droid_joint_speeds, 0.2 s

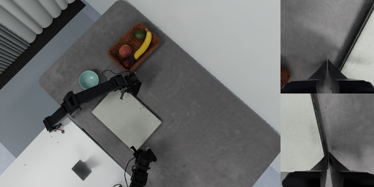R joints 22 73 32 -24 -7 40, 238 -185 29, 32 27 -91, -22 -91 -35, 0. L joints -21 138 120 -61 -2 50, 477 131 21, 16 -2 -99, -93 -34 -14, 0. Camera 382 -54 1199, 9 8 -99, 67 -75 0

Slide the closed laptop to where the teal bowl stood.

[-0.01, -0.01, 0.00, -0.01, 0.00, -0.01, 1.00, 0.00, 0.00, 0.02, -0.01, 0.00, 0.00, 1.00]
